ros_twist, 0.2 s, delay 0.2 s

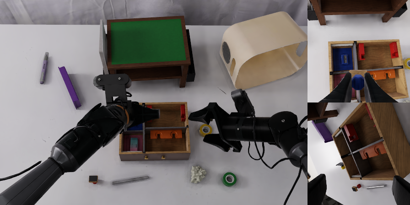R 331 -112 157, 27 73 -62, -39 -51 -77, 79. L 349 69 214, 53 -17 -83, -4 -98 18, 14. Camera -9 8 972, 45 1 -89, 2 -100 0

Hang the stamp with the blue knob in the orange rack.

right_twist: {linear: {x: 0.000, y: 0.000, z: 0.000}, angular: {x: 0.00, y: 0.00, z: 0.00}}
right_gripper: {position: 0.080}
left_twist: {linear: {x: -0.030, y: -0.076, z: -0.117}, angular: {x: 0.12, y: 0.22, z: 0.07}}
left_gripper: {position: 0.000}
